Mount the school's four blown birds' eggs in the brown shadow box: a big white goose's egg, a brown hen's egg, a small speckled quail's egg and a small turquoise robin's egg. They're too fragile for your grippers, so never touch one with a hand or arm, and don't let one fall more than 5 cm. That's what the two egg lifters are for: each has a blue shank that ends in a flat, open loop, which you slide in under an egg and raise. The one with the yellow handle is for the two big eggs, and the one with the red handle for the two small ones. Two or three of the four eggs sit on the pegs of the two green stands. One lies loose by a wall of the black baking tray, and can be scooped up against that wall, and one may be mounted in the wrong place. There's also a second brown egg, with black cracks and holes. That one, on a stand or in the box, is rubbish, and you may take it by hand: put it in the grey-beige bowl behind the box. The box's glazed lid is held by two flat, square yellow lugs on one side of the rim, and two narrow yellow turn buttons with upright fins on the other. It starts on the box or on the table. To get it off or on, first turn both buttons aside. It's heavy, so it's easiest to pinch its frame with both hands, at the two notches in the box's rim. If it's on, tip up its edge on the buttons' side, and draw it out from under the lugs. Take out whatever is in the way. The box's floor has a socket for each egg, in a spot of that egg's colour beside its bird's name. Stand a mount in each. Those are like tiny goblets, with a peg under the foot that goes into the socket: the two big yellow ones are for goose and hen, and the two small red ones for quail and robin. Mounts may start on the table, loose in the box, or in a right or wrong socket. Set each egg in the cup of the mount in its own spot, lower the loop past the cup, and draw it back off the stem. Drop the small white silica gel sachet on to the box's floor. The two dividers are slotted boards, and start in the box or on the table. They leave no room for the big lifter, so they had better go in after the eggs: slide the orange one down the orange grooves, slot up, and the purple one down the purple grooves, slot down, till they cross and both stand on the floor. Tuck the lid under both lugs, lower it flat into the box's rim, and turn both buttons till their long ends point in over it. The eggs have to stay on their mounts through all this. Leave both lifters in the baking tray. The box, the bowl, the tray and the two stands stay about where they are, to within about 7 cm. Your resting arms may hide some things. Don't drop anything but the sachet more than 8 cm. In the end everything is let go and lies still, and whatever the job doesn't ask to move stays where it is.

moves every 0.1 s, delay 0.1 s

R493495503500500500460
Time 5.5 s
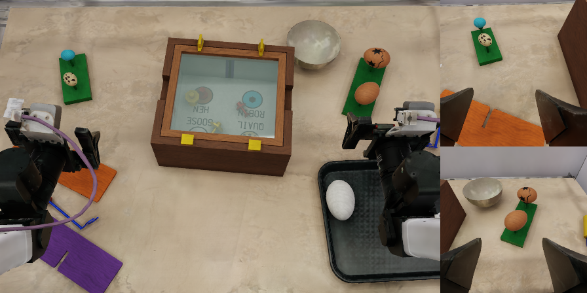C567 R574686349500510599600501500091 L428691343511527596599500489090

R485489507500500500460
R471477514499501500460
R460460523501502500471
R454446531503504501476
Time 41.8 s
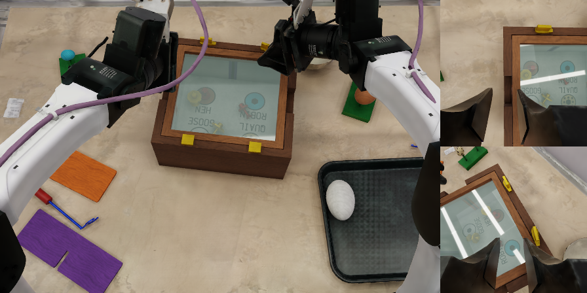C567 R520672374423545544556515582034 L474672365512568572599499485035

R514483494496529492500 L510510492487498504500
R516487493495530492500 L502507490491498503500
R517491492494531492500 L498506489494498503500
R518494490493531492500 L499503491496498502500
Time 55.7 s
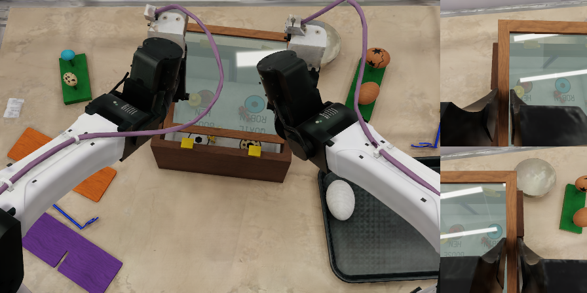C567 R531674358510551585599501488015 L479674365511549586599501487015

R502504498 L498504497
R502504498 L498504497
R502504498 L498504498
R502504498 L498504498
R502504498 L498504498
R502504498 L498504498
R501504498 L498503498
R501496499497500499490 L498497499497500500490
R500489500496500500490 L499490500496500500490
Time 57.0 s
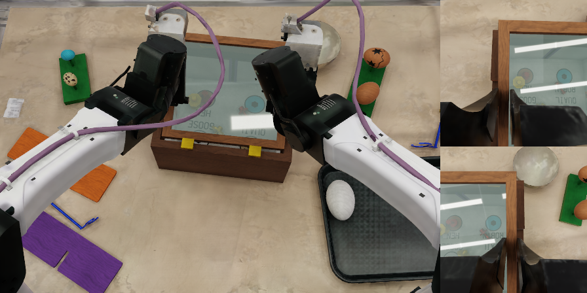C567 R530675356510560579599499488015 L478676362509559580599501488015

R496460485494499503490 L500460486495502500490
R494472474494500504490 L499470475495502500490
R493484464494500504490 L496482464495501500490
R493483459495500504490 L494481459496501501490
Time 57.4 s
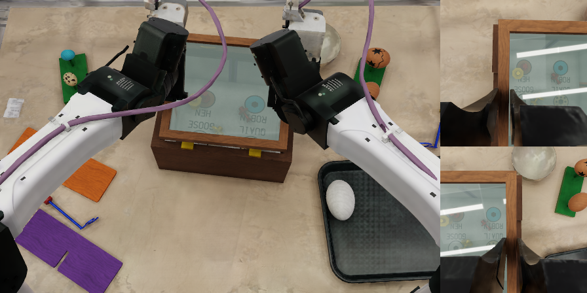C567 R530670351510568572599498488015 L477672358508568573599501488015

R495478457497500504490 L494476459499501500490
R497478457499501505490 L496474460501502499490
R498480457500501504490 L497476460502502499490
R498481457501502504490 L498478461503502499490
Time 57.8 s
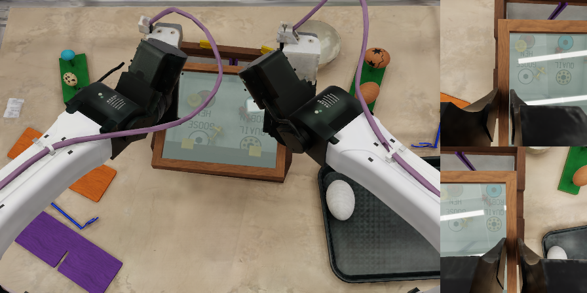C567 R527671338509575566599497490015 L475673344507575566599501489015

R498481458502502504490 L498478462504501499490
R499481458503502504490 L499478463505501498490
R499482458503502503490 L499479463505501498490
R499483458503502503490 L499480463505501498490
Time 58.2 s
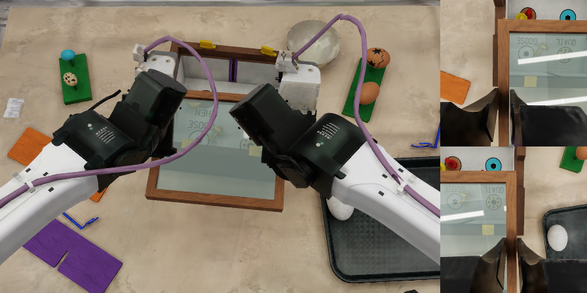C567 R526671324508577563599498490015 L474672330506577563599501489015

R499484459503502503490 L498481463505501499490
R499485458503502504490 L499483463504501499490
R500486458502503503490 L499484462504501499490
R499487458502503503490 L499485462504501498490
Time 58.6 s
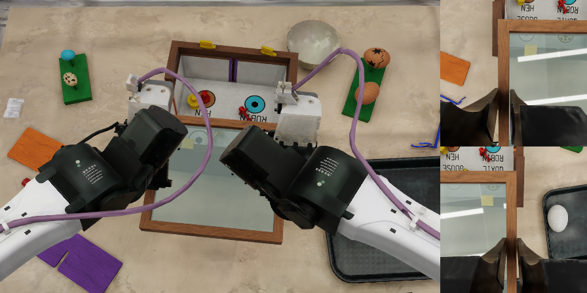C567 R525670310508578562599498490015 L473671316506578562599501488015

R499490458501502503490 L499489462503501498490
R499493458501502504490 L498491462503501498490
R501507467501502504490 L500505472503501498490
R502519476502502503490 L501518480503501498490
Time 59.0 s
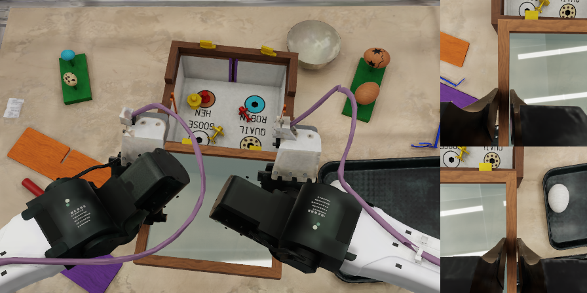C567 R524670297508579560599498490015 L471672303506579561599502488015

R502530488502502503490 L503529492504501498490
R501533496503502503490 L504532500505501498490
R501521502503502504490 L505518506506501497490
R500521503503502504490 L504518508506501498490
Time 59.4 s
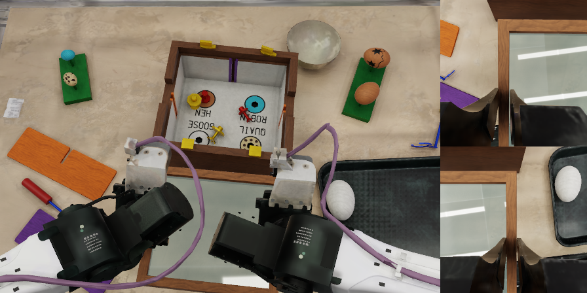C567 R524682291508580560599498490015 L471684297506580560599501488015

R500524503503502503490 L504522508506501498490
R500520503503501503490 L503519507505501499490
R499522503503501502490 L504521508505501499490
R499522504503502502490 L504521508505501500490
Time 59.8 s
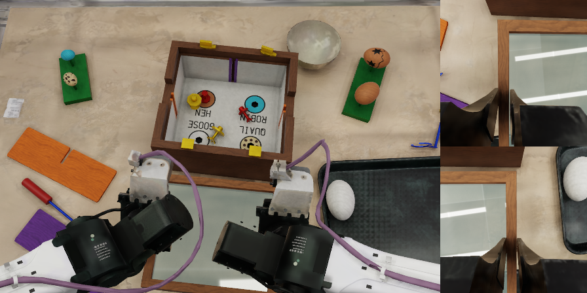C567 R524692291506580560599500490015 L471693297508579561599499488015

R498522503503501501490 L503522507505501500490
R499520504503502501490 L503519507505501500490
R499515504503501501490 L503514508505501500490
R499513504503502501490 L503511508505501500490
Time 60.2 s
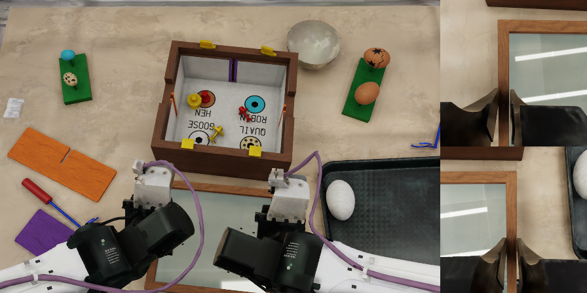C567 R524700291506580560599500490015 L471701297508579561599499488015

R499508504503502501490 L503506508504501501490
R499506504503502501490 L502504507504501501490
R499504504503502501490 L502503508504501501490
R499505504503502501490 L502503507504501501490
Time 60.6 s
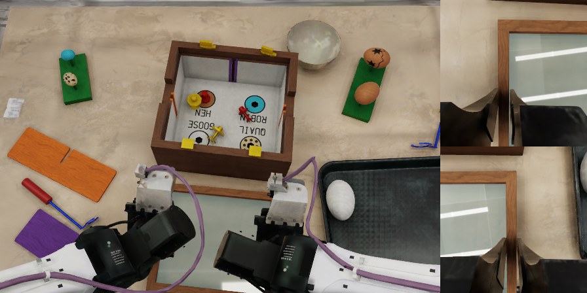C567 R524704291506580560599500490015 L472706297508579561599499488015

R499505504503502501490 L502504507504501501490
R499505504503502501490 L502504507504501501490
R499504505503502501490 L502502507504501501490
R500501504 L502500506504502501490
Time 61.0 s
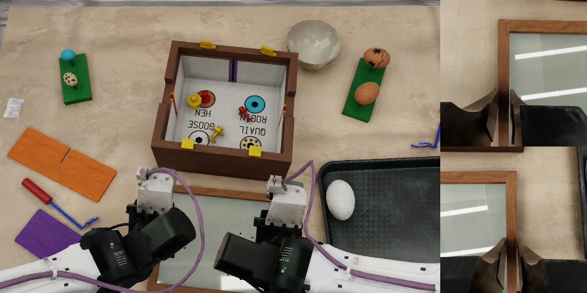C567 R524707291506579561599500489015 L471708297508579561599500488015

R500499503 L502499505503502500490
R500498503 L503498505503502500490
R500497502 L502498505503502501490
R500497503 L502498505503502501490
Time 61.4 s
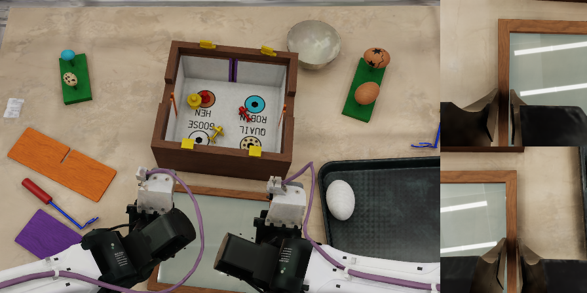C567 R524708291506579561599501489015 L471709298508578562599500488015

R500497502 L502498505503502501490
R500498503 L502498505503502501490
R500498502 L502498505503502501490
R500498502 L502498505503502501490
R499498502 L502498505503502501490
R499498502 L502498504
R499498502 L501498504
R498498503 L501498503
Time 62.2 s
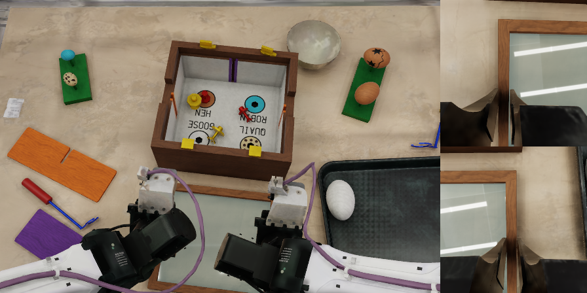C567 R524708291507579561599501488015 L472709298508577563599500487015

R498498502 L500498502
R498498502 L500498501
R497498502 L499498501
R498498502 L499498501
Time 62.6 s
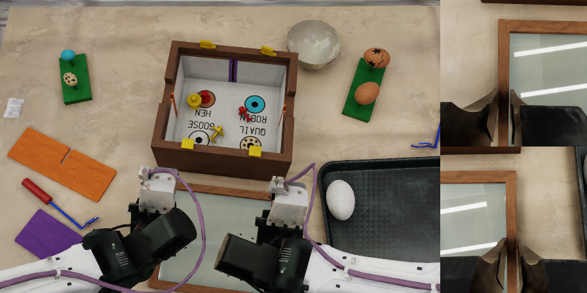C567 R525708292507579562599501487015 L472708299509577563599500487015

R498498501
R498499501
R498499500
R498499500
R499499500500499500516 L499499500500499500516
R499499500500499500516 L500499501500499500516
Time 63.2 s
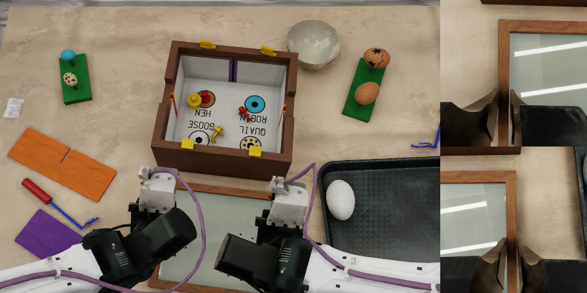C567 R525707292507578562599501487015 L472708299508577564599500487015

R499499500499499500514 L500499501500500500515
R497501497497498501500 L506498500499500496500
R497502495496498501500 L507498500499500496500
R496502495496498501500 L508499499499501496500
